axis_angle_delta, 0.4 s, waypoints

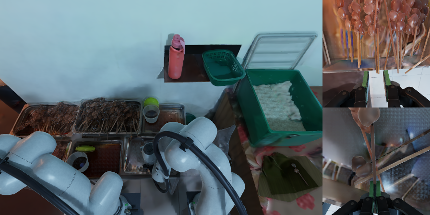R 251 49 42, 0 0 -100, 38 -92 0, 5. L 256 842 160, -4 -1 -100, 0 -100 1, 28. Camera -89 -6 1277, 56 -1 -83, -2 -100 0

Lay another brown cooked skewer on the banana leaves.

right position: 0.0 -0.2 12.0; rotation: -0.67 0.67 -0.31 0.5; gripper: 0.0
left position: 0.0 0.0 0.0; gripper: 2.8
